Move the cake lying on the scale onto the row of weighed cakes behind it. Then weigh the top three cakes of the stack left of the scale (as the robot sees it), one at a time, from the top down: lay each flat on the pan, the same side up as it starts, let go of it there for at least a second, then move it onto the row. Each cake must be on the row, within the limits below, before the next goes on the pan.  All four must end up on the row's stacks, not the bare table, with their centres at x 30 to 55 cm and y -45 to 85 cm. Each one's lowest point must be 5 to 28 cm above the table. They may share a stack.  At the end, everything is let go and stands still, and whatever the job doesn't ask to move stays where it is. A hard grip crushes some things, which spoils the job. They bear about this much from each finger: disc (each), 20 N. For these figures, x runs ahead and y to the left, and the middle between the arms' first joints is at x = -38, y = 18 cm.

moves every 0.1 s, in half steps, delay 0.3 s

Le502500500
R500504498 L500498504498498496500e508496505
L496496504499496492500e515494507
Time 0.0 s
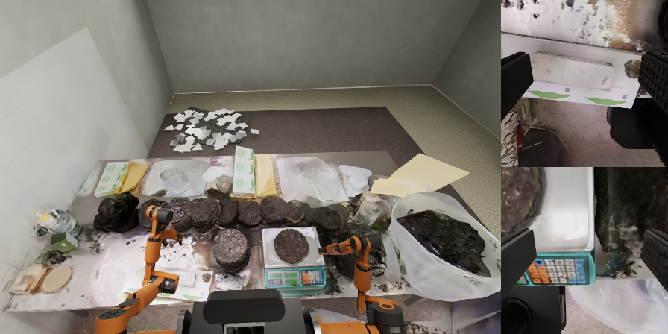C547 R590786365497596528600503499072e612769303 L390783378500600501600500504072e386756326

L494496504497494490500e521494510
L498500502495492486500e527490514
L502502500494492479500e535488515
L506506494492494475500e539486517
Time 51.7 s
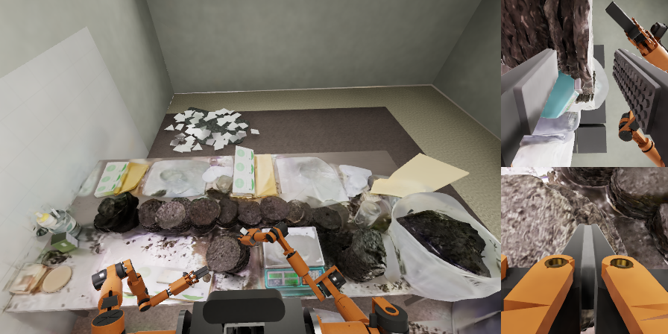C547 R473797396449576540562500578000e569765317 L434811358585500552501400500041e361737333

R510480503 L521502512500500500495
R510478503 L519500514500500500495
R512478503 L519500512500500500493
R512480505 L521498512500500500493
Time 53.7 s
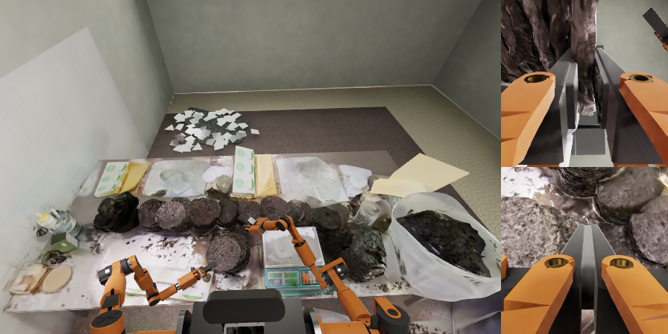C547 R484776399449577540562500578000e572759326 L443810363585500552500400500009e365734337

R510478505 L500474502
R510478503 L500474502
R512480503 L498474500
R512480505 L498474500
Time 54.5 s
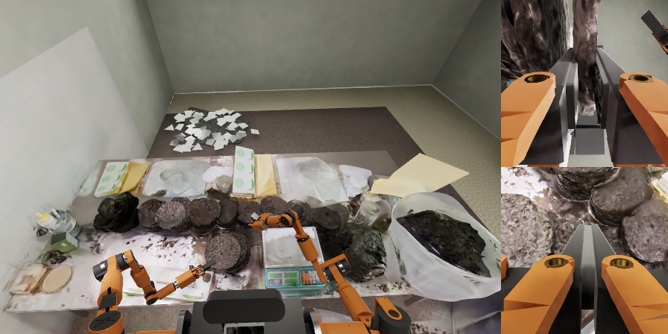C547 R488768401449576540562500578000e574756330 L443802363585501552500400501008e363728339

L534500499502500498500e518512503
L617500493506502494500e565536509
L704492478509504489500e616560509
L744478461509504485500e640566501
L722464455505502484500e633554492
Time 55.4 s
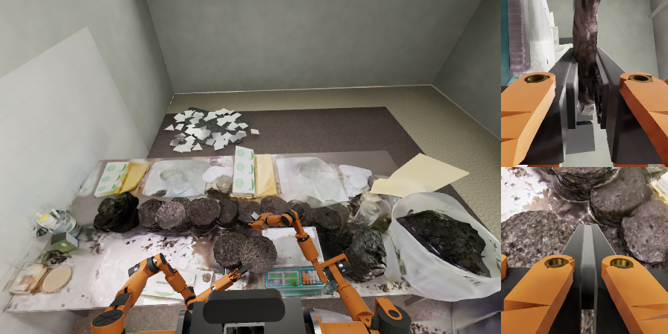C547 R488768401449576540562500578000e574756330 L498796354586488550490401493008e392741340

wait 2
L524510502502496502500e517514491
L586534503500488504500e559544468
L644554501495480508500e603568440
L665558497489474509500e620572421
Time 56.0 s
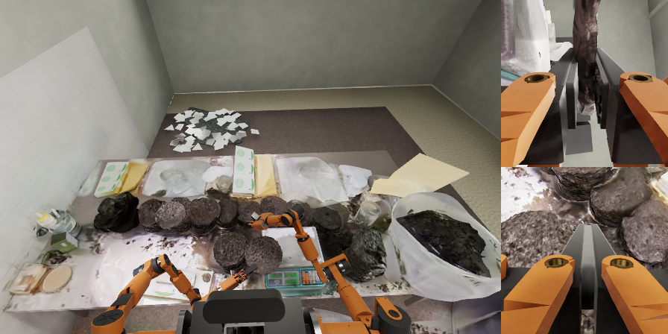C547 R488768401449576540562500578000e574756330 L500797355585488552491401492008e399745337

L643550495483474509500e611558418
L591532491485482507500e575534444
L535512493494492502500e530512476
L506502498
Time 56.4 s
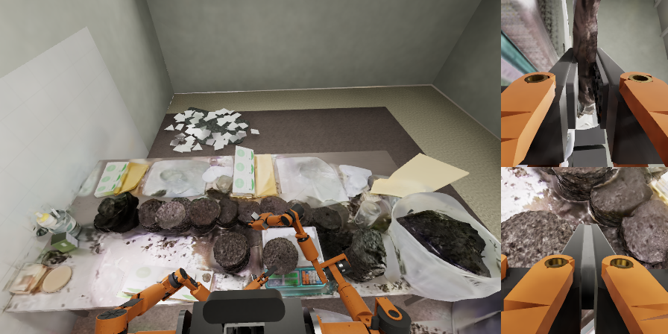C547 R488768401449576540562500578000e574756330 L532809355575498566499400498008e416755327

hold
hold
hold
L500500500500500500529
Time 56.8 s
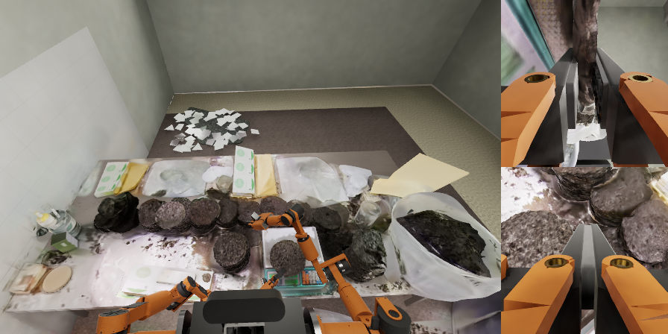C547 R488768401449576540562500578000e574756330 L536811354573500569500400500008e423759321

L500500500500500500529
L500500500500500500519
hold
hold
hold
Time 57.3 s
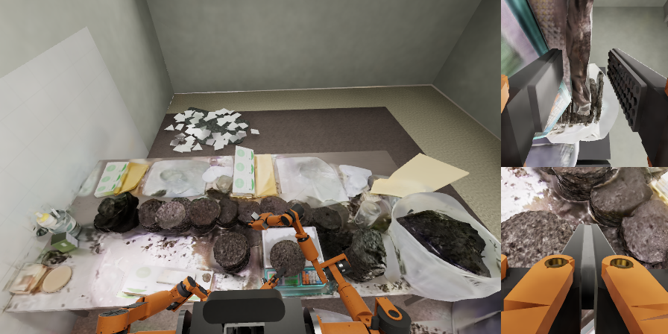C547 R488768401449576540562500578000e574756330 L536811354573500569500400500034e423759321

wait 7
L500500500500500500495
L500500500500500500495
L500500500500500500493
L500500500500500500493
L500500502500500500493
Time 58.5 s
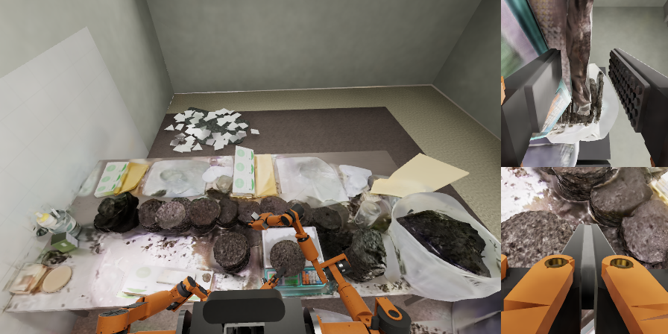C547 R488768401449576540562500578000e574756330 L536811354573500569500400500031e423759321

L500500500500500500493
L500500500500500500493
L500502500500500500493
L500500500500500500493
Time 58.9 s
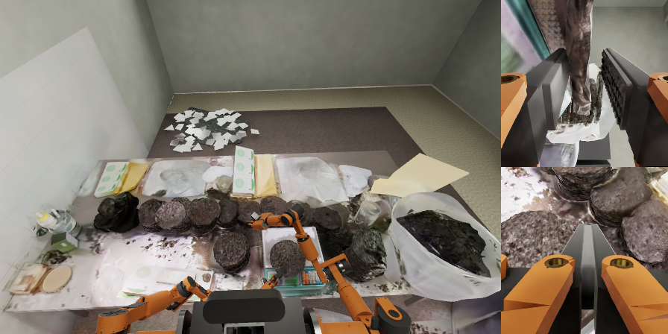C547 R488768401449576540562500578000e574756330 L536811354573500569500400500023e423759321

L500500500500500500493
L500500500500500500494
hold
hold
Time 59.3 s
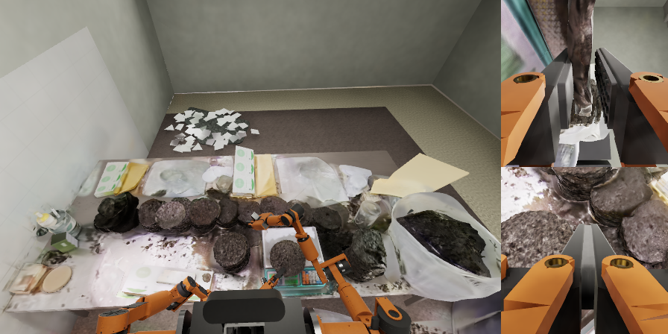C547 R488768401449576540562500578000e574756330 L536811354573500569501400500011e423759321

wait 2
L500490500
L500478500
L500474502
L500474502
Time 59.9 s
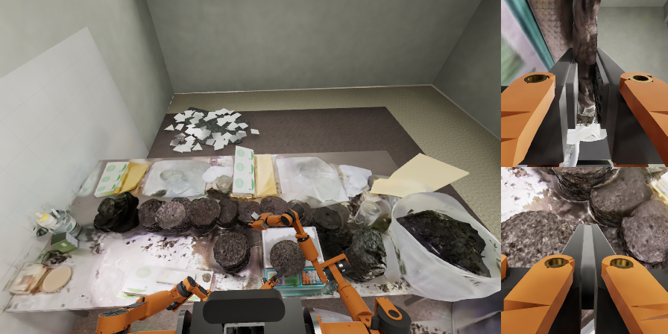C547 R488768401449576540562500578000e574756330 L536810354573501569500400501009e423758322

L500474502
L500476502
L498486500e486500505
L498496500e488504499
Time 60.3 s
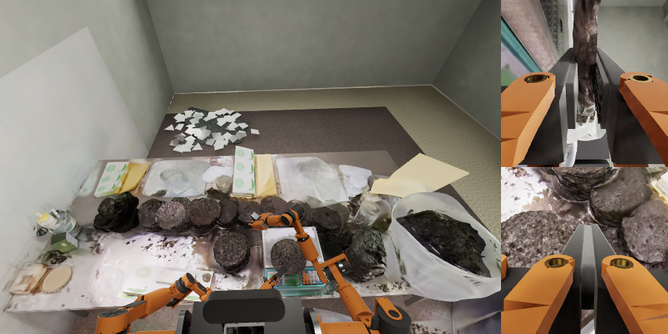C547 R488768401449576540562500578000e574756330 L536804354573501568500400500009e421757324

hold
hold
hold
hold
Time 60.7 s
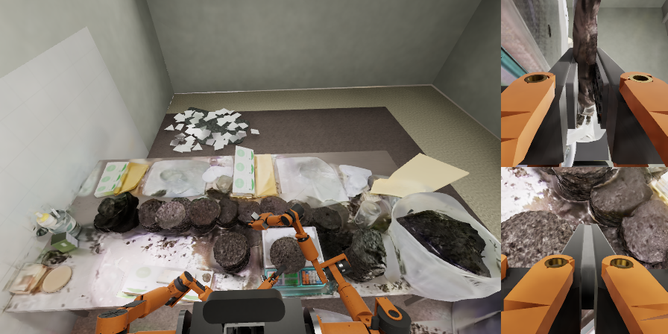C547 R488768401449576540562500578000e574756330 L535802355573500569500400500009e419756326

L491496517498496500500e496496506
L461488559498486500500e488486519
L421478610498472498500e479472535
L382464649498458496500e472460546
L348448671500448496500e464448555
L320436677500442496500e457436561
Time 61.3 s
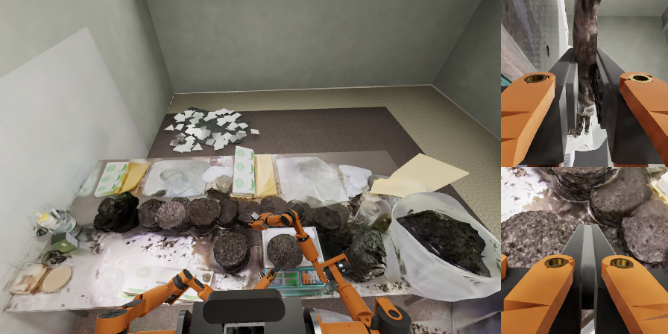C547 R488768401449576540562500578000e574756330 L527800367564501576500400502009e417752330

L300424667502438496500e455428561
L292414644504438498500e453422557
L297408615504442498500e454422551
L313410586506448498500e459426543
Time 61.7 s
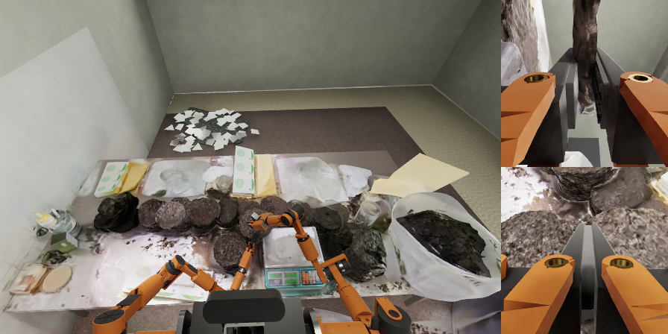C547 R488768401449576540562500578000e574756330 L489787404526499597496400501009e409740341

L341420556506456500500e467436532
L383436533504466502500e474450522
L432462517502480500500e487472511
L475488506500492500500e496490504
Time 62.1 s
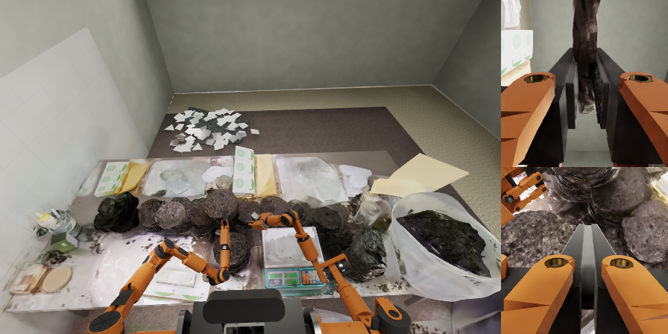C547 R488768401449576540562500578000e574756330 L452770422490496599496400496009e401727350

L496498502
hold
hold
hold
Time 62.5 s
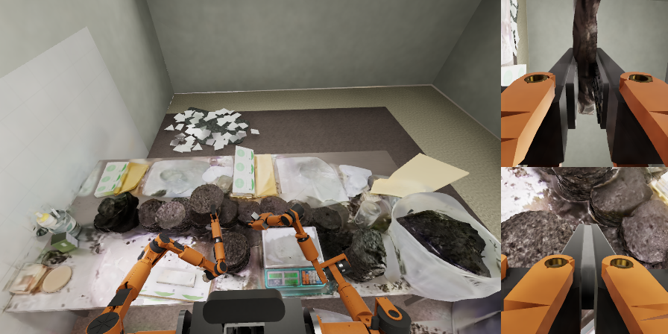C547 R488768401449576540562500578000e574756330 L439764426477495597497400494009e398721352

L492510505502502498500e494506498
L464540523506506498500e477518490
L431576541508510499500e457534483
L398606546506514498500e442544473
L376626545502520502500e431550465
L359636533495522508500e427550458
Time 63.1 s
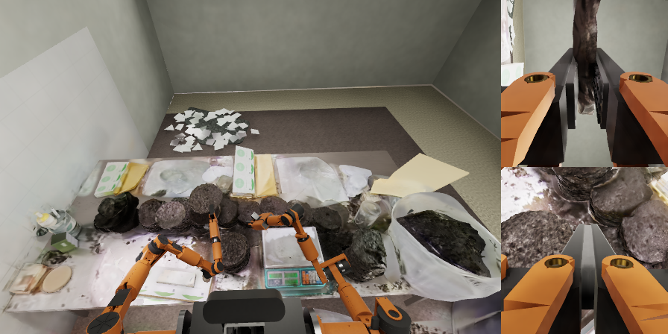C547 R488768401449576540562500578000e574756330 L432772431481491598494401490009e392725350

L354636517489522511500e431546457
L363620503487518511500e441538457
L386594495485514511500e455528464
L428556494489508509500e469514480
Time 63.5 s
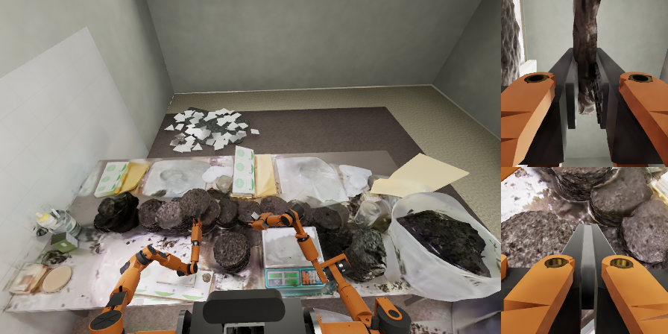C547 R488768401449576540562500578000e574756330 L403800438498493600495400493009e379733343

L476522496e491506491
L496504498
hold
hold
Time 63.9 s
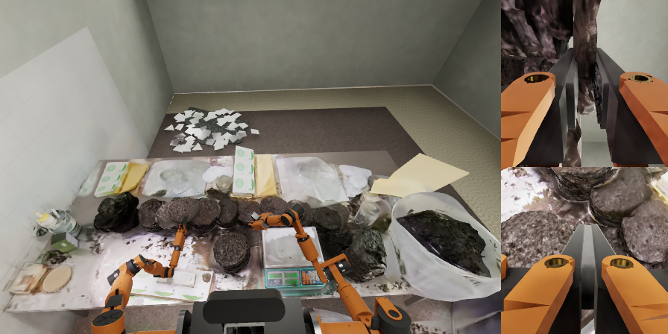C547 R488768401449576540562500578000e574756330 L386813437504501600501400501009e371738337

hold
L500500500500500500534
L500498500500500500534
L500500500500500500523
L500502500500500500506
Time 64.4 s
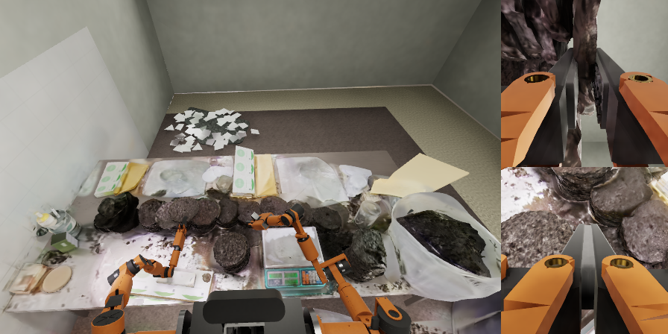C547 R488768401449576540562500578000e574756330 L386813437504501600501400501019e371738337

hold
hold
hold
hold
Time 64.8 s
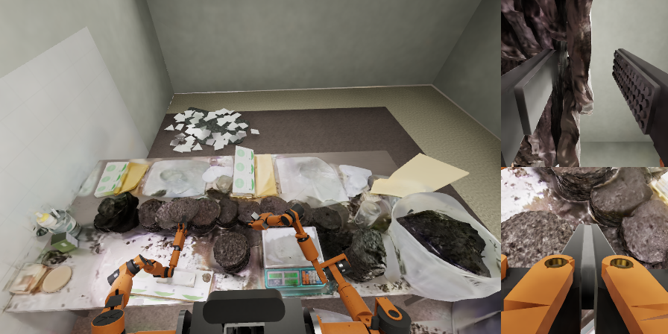C547 R488768401449576540562500578000e574756330 L386813437504501600501400501041e370738337

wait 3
L511504483500506502500e494500498
L539514435499518510500e479502488
L563518383501532516500e463504481
L568514353501538514500e456502477
L559502360501532508500e460500479
L535494406502520502500e473500486
L511496463500508500500e488498495
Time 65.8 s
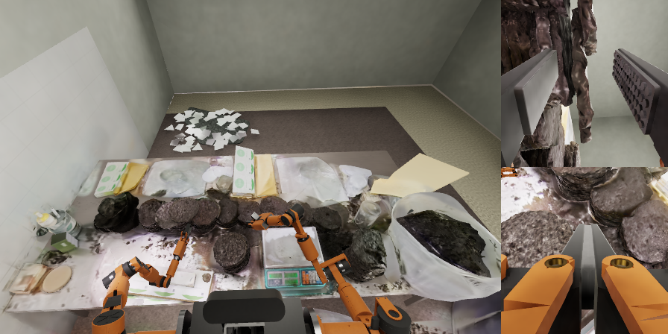C547 R488768401449576540562500578000e574756330 L399815415525501597510401498041e366739334

L500500494
hold
hold
hold
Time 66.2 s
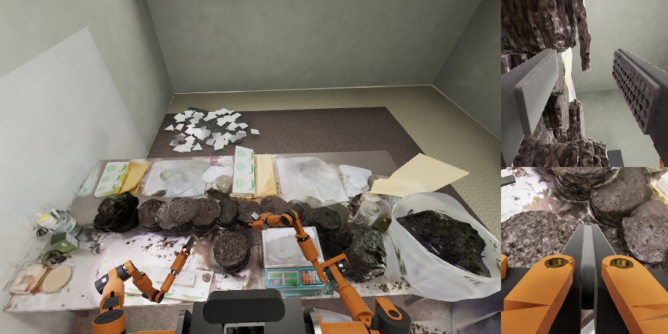C547 R488768401449576540562500578000e574756330 L404815403534502594511401498041e361739332

L522502472498508500500e498502498
L576506402496526500500e497506492
L622496327494542496500e495514486
L629472291491546487500e491514483
L601452311493538481500e491512483
L558458378497524486500e495510488
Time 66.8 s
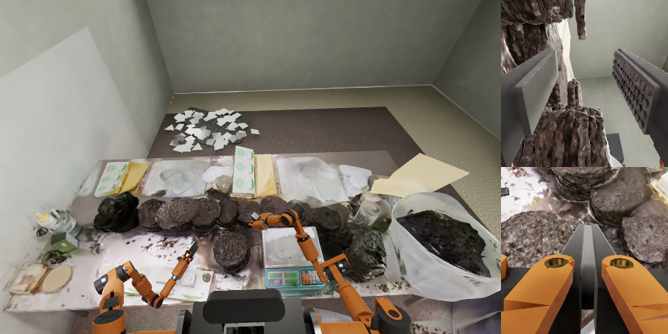C547 R488768401449576540562500578000e574756330 L419815383551503586510400498041e361740331

L518484453498508496500e498502496
L501496492
hold
hold
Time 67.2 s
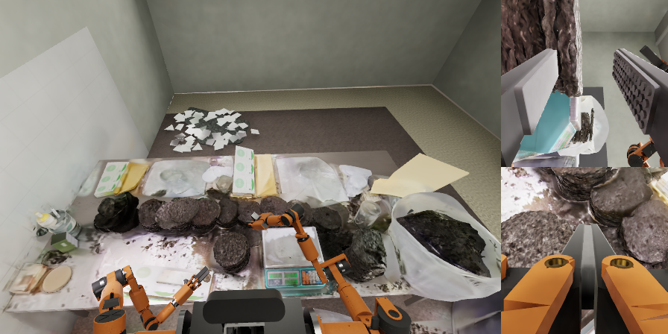C547 R488768401449576540562500578000e574756330 L433808355566501575500400500041e360742328

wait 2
R494516506e498504496
R477558518e495514484
R464612529e493526467
R464650529e493534457
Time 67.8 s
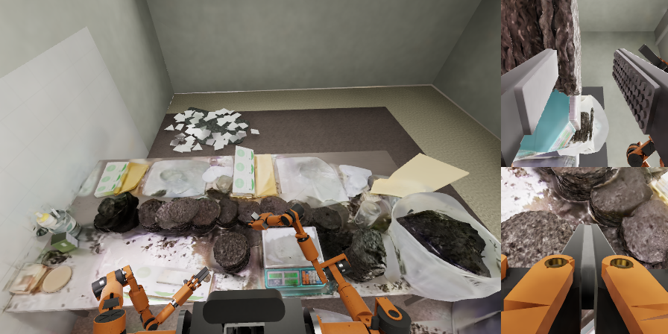C547 R487769401449576540562500578000e574757330 L433807355566500575501400500041e359742328

R472662520e493534455
R483644509e495528460
R494592502e496516474
R498534498e499506490
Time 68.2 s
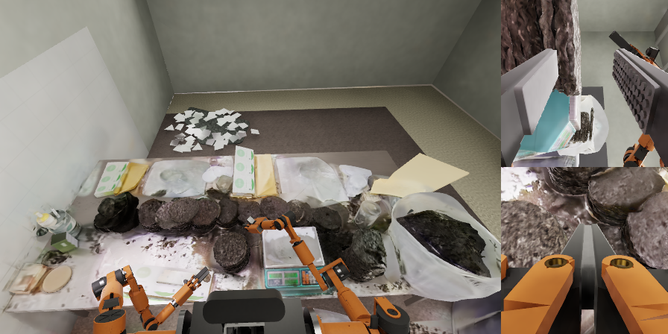C547 R481798409450576541562500578000e573762323 L433807355566500575501400500041e359742328

R498506500
hold
hold
hold
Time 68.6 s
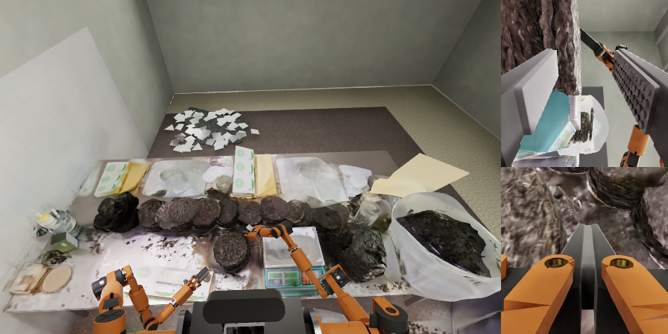C547 R480811408450577540563500578000e572765319 L433807355566500575501400500041e359742328

hold
R495500492
R487500483
R485500481
R485500481
R485500483
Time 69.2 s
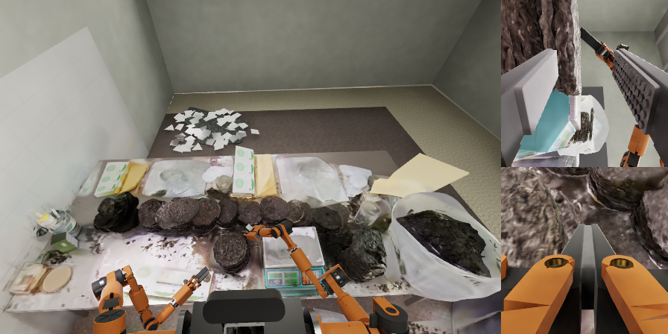C547 R479810408450576541563500578000e572765318 L433807355566500575501400500041e359742328

R485500481
R485500481
R483500481
R485500481
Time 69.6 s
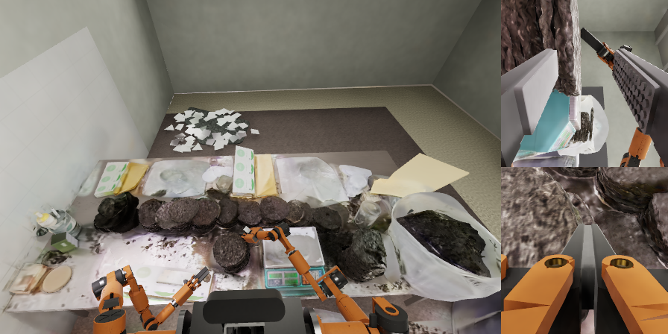C547 R476810404450576541563500578000e570766317 L433807355566500575501400500041e359742328

R485500483
R491500489
R493500489
R491500487
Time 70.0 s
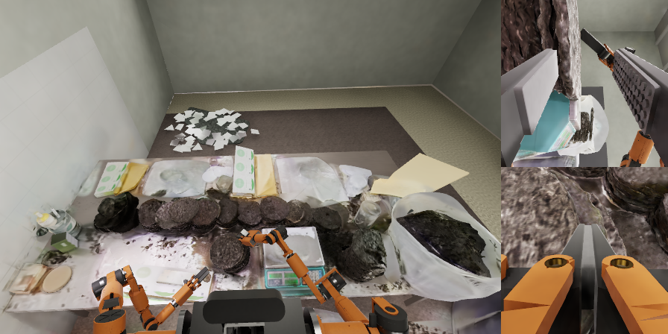C547 R472810399450576541563500578000e568767314 L433807355566500575501400500041e359742328

R491500487
R494500494e506498506
Re507496509
R502492500
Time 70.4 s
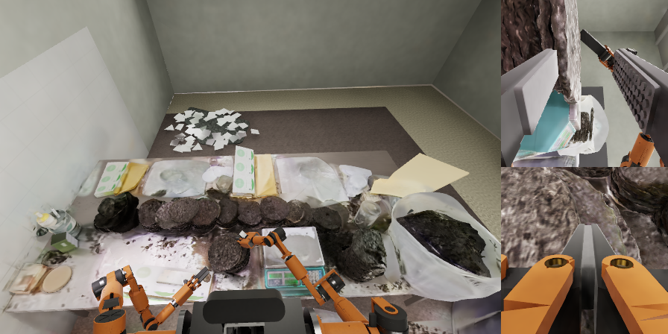C547 R470809397450576541563500578000e567767313 L433807355566500575501400500041e359742328

R506480506
R504476506
R504476506
R504476506
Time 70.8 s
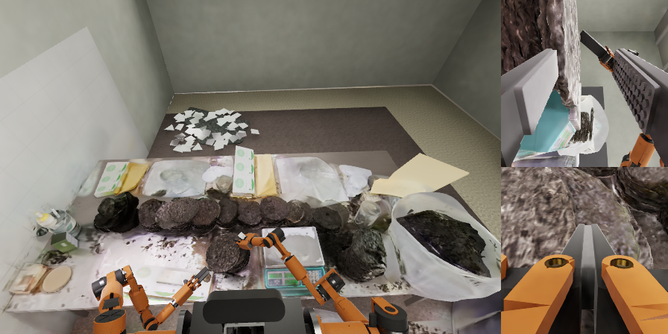C547 R470808396449576540562500578000e568767314 L433807355566500575501400500041e359742328

R504476504
R504486502
R500496502
hold
